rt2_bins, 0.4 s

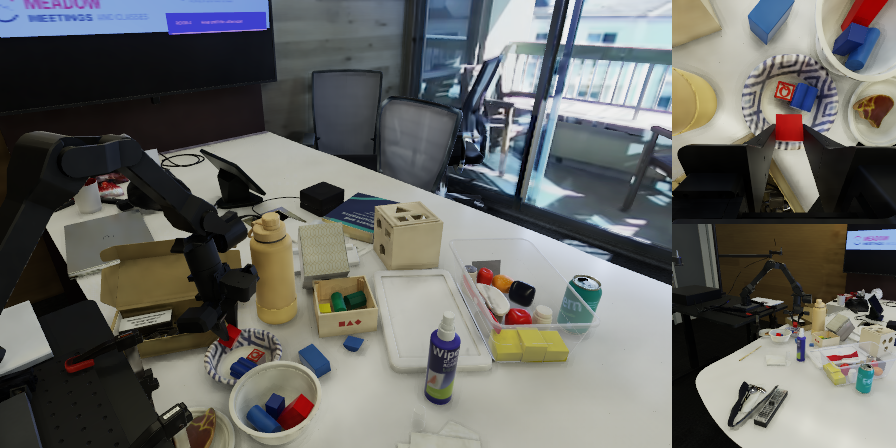R 383 99 81, 7 -24 -97, -83 -55 7, 27. Camera 126 -509 638, 59 66 -46, 74 -67 -1

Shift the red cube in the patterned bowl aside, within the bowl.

0 126 125 110 128 129 128 193
